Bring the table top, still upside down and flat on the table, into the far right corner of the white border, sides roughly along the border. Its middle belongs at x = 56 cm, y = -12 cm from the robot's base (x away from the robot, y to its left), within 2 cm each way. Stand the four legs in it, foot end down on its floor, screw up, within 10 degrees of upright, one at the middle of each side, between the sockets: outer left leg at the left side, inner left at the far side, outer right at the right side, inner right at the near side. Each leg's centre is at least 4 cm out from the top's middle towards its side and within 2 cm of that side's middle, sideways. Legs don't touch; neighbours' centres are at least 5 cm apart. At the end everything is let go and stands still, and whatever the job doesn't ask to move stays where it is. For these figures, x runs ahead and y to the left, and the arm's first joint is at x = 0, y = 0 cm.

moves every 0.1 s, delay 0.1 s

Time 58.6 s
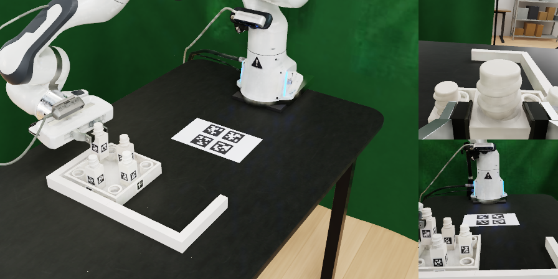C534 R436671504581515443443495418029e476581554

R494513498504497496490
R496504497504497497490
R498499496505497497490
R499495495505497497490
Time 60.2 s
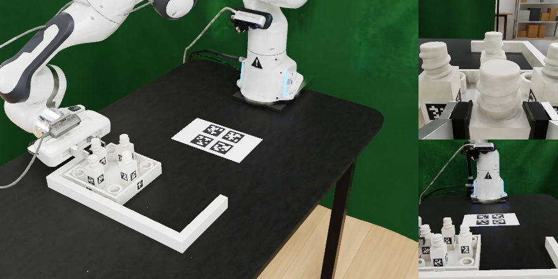C534 R434679503582512444444499417029e473592556

R500502502
R500502501
R500502501
hold
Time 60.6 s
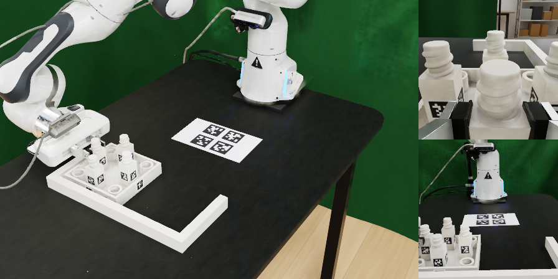C534 R434680504583513446445500416029e472592556

hold
hold
R500501500500501500540
R500501500500501500540
R500500500500501500533
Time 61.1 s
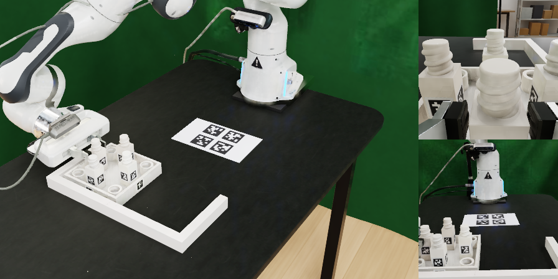C534 R434680504583514445445500417056e472592556

R501499500500500499513
R502498500
R502498500
R502498500
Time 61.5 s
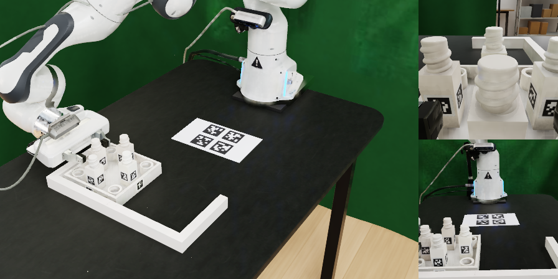C534 R434680504582514445445500417069e472592556

R501498501
R497495504
R492491507
R482480513
R474469518
R469459521
R469453521
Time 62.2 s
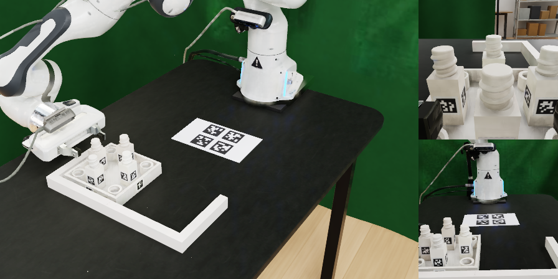C534 R428674508582513444444500417069e471591559

R475458516
R483466511
R492480505
R498491502
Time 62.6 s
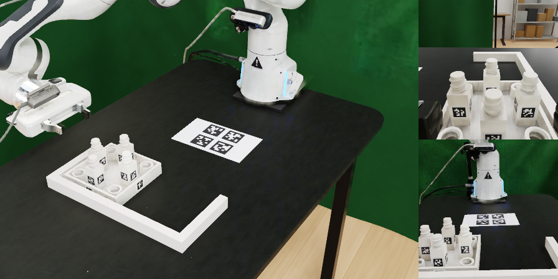C534 R421663512581513444443500418069e469588563

R501497501
hold
hold
hold
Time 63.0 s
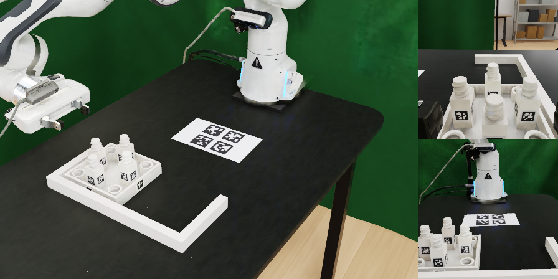C534 R422662512582513444444500417069e469587564

hold
R499502499
R499503499
R499503500
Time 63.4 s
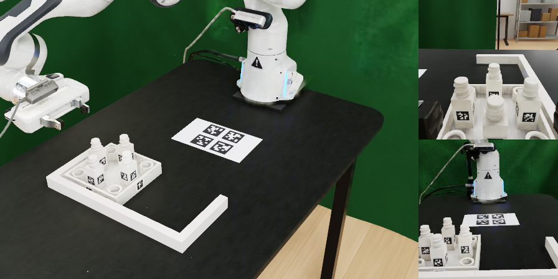C534 R422662512583514446445500416069e470588563

R499502500
hold
hold
R499498500
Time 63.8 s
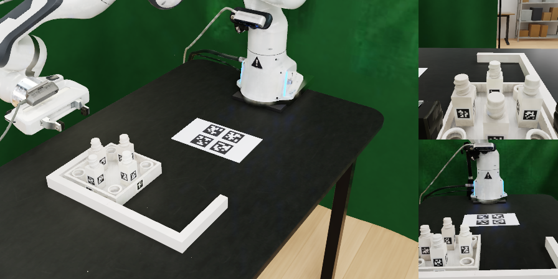C534 R422663512583514446445501416069e469588563

R499498500
hold
hold
hold
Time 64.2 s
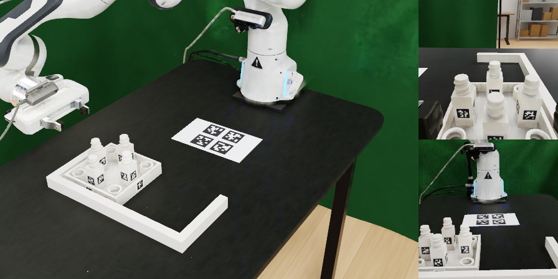C534 R422663512583514446445501416069e469588563

hold
hold
hold
hold
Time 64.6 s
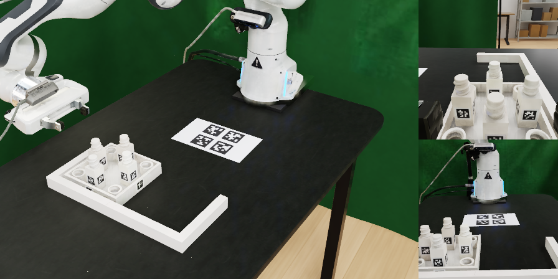C534 R421663512583514446445501416069e469588563

hold
hold
hold
hold
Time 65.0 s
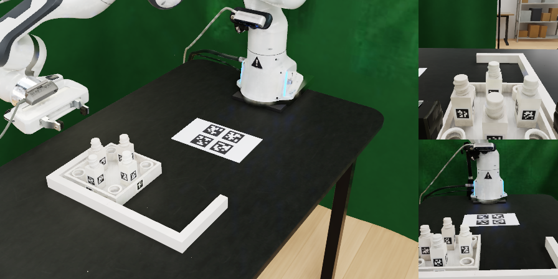C534 R421662512583514446445500416069e469588563

done
